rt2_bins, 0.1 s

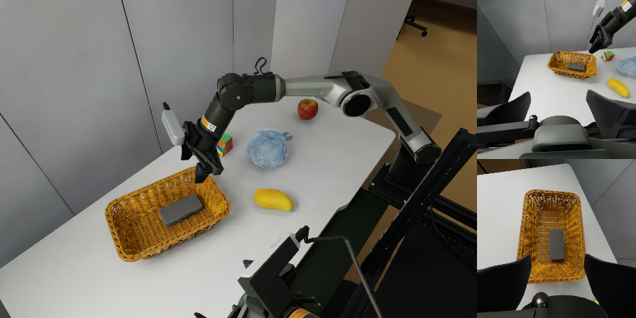R 389 139 199, 23 44 -87, 95 -31 10, 74. L 111 306 270, 84 4 -54, 1 -100 -6, 100. Camera -9 418 738, 45 -52 -73, -75 -66 1

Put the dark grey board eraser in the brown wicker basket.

0 128 128 128 128 128 128 65 128 128 128 128 128 128 0
